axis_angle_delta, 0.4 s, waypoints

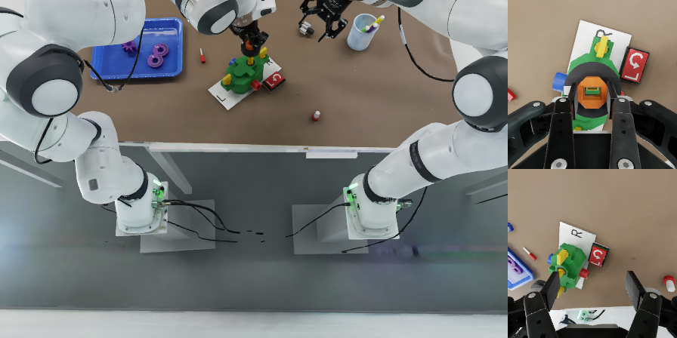R 446 -166 194, -4 42 -91, -53 -78 -34, 78. L 410 22 178, 21 -13 -97, -53 -85 0, 32. Camera -281 14 1001, 31 -1 -95, 1 -100 1

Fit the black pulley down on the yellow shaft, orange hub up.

right position: 0.0 0.0 0.0; gripper: 7.8
left position: -0.1 0.1 -1.4; rotation: -0.69 -0.72 0.00 0.7; gripper: 0.0
